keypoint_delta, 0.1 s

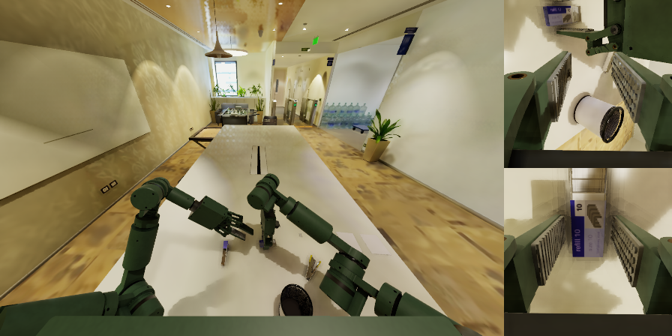R 62 626 374, 0 100 0, 10 0 -100, 41. L -21 495 327, 75 66 -1, 66 -75 -1, 36. Base. Camera 646, 0 52 85, 100 0 0

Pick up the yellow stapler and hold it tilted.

R500500500500500504501500495 L500500500497504500503497500 B500500500
